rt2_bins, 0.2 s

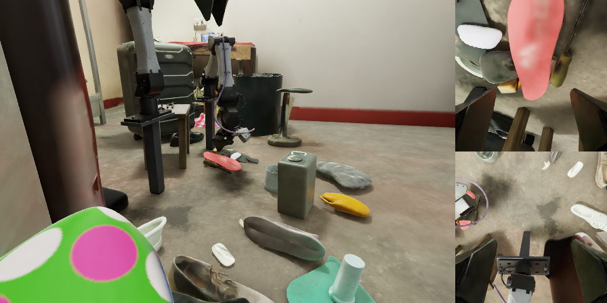R 270 -317 609, 47 1 -88, 1 -100 -1, 87. L 175 35 120, 5 24 -97, -23 -94 -24, 86. Camera 545 -1024 490, -30 89 -34, 95 32 0

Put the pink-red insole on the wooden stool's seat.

0 128 128 128 128 128 128 0 127 133 109 128 128 128 0
